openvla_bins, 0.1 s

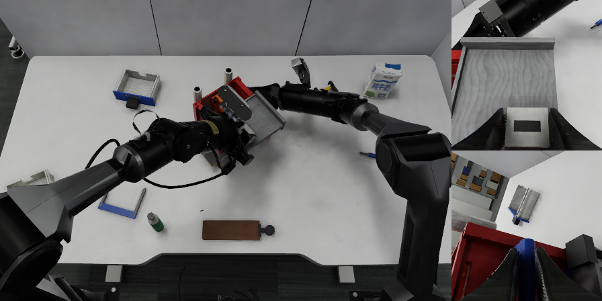R 72 -143 873, -90 -22 38, 38 6 92, 13. L 40 -39 741, 56 -9 82, 60 72 -33, 32. Camera 840, 0 -43 -90

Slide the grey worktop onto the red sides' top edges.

128 128 128 128 128 128 0 126 126 129 128 128 128 0
